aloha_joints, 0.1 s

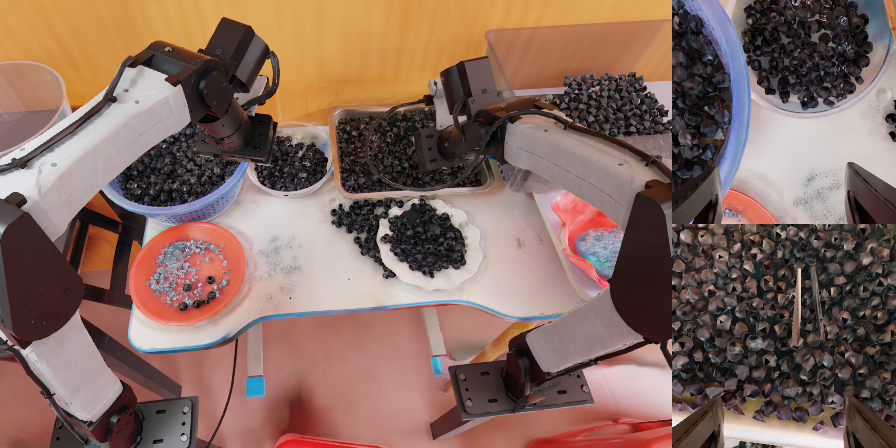R joints 13 86 61 -30 4 6, 381 -231 127, 57 5 -82, 10 -99 1, 60. L joints -33 104 98 -61 -7 -16, 368 89 179, 38 -10 -92, -27 -96 0, 60. Camera -110 5 708, 52 -6 -85, -11 -99 1
[-0.579, 1.816, 1.705, -1.069, -0.126, -0.287, 0.61, 0.227, 1.502, 1.061, -0.523, 0.076, 0.098, 0.61]

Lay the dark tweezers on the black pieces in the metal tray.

[-0.579, 1.816, 1.705, -1.069, -0.126, -0.287, 0.61, 0.231, 1.461, 1.095, -0.517, 0.089, 0.114, 0.62]
